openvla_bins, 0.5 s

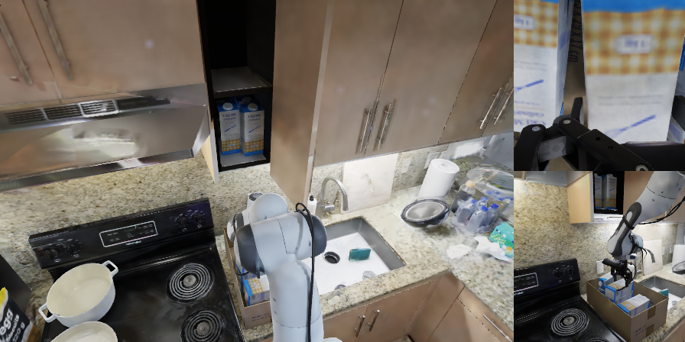R 11 371 1293, 2 81 59, -43 -52 74, 86. Camera 1198, -1 -82 -57

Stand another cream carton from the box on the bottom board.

128 142 139 127 126 130 255
